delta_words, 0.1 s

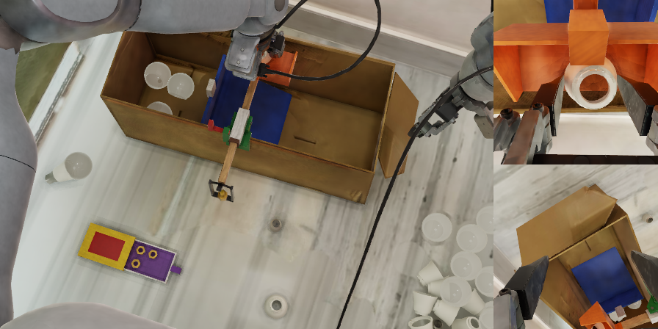R 291 881 357, -19 98 4, -66 -10 -75, 75. L 26 994 540, 7 97 25, -96 0 28, 47. Camera 1211, 0 95 30, 100 0 0

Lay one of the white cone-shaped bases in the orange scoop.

R right 0 open 1 L up 2 open 17
